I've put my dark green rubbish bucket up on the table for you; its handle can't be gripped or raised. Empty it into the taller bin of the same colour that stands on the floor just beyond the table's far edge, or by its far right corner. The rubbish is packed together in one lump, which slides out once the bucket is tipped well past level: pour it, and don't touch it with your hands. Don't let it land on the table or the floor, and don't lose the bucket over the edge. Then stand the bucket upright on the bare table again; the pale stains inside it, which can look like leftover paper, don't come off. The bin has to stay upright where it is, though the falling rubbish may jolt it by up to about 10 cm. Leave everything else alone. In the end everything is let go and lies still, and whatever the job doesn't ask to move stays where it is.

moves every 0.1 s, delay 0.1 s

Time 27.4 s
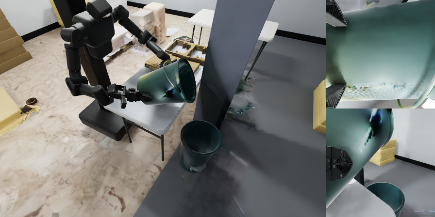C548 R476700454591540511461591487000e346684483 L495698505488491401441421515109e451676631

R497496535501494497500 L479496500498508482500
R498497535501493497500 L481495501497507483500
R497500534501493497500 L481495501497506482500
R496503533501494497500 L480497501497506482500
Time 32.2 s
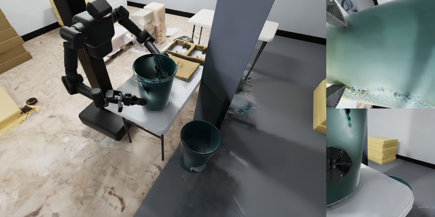C548 R466721465592537511464592486000e333688494 L485717517477516404403501523109e447677638

R503501531502493500500 L487499493
R504500531502493499500 L487499493
R504500531502493499500 L488499493
R504500531502493499500 L488499493
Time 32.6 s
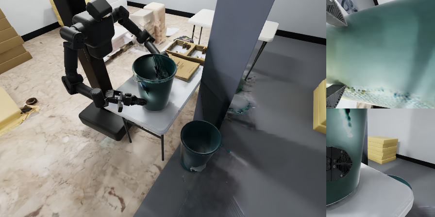C548 R466721465592538510464592486000e333688494 L485717517477516404403501523109e447677638

R503500525502495499500 L491499491
R502499519501497499500 L494499489499501501500
R501499516501498499500 L495499487500500500500
R501497514501498499500 L498499486
R499496511501497499540 L501493493
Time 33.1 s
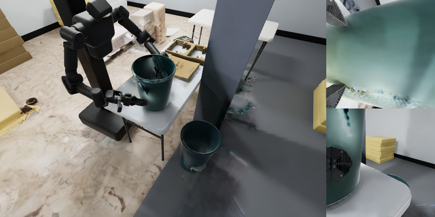C548 R465722463592538507463592486000e332688495 L485719515477518404403500524109e447677637

R497495508501496499540 L502490501
R496494505501496498534 L502490508
R495495498501497498517 L502491510
R495497492500499500506 L502493509
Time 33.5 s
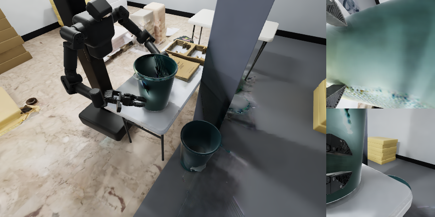C548 R464720464592537512465593486038e331687493 L486717518476517404403501524109e447677638

R492495490500500500540 L502494510
R489493492500500500540 L500495512
R487494492499501500540 L500494512
R487494493499501500540 L500494512
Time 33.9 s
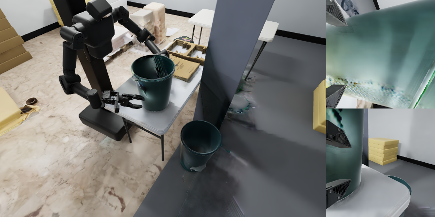C548 R460718461592536512465593486078e329686492 L486714522476516404403501524109e447675643

R486494493500500501530 L500494512
R486494493500500501519 L500494512
R488494493500500500508 L500495511
R476484497 L496484518e494492524
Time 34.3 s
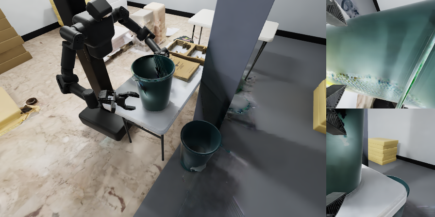C548 R456715460592537512465593487108e324684491 L486711526476516404403501524109e446673649

R462471498 L491472525e492485536
R473481497 L494480517
R490497497 L497495505
R498501500 L498501500
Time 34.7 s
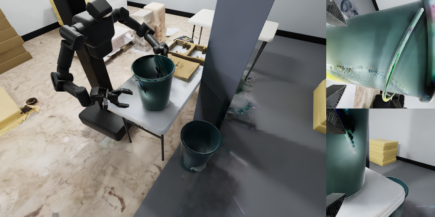C548 R446708459592536512465593487109e317682492 L484704533476516404403501524109e445670656

hold
hold
hold
hold
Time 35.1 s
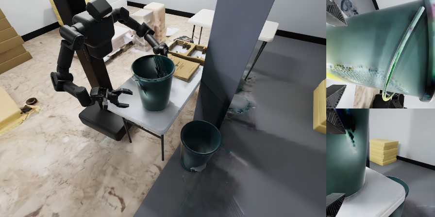C548 R446708459592537512465593487109e317682492 L483704533476516404403501524109e445670656

hold
hold
hold
hold
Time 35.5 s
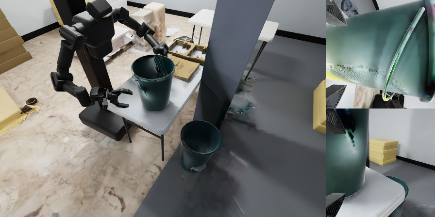C548 R446708459592537512465593486109e317682492 L484704533476516404403501524109e445670656

hold
hold
hold
hold
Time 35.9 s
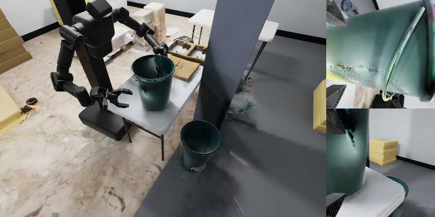C548 R446708459592537512465593486109e317682492 L483704533476516404403501524109e445670656

hold
hold
hold
hold
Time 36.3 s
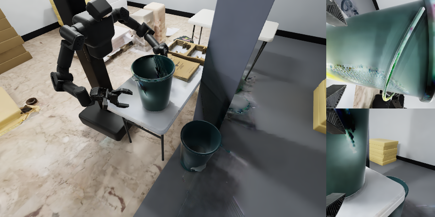C548 R446708459592537512465593486109e317682492 L483704533476516404403501524109e445670656

done
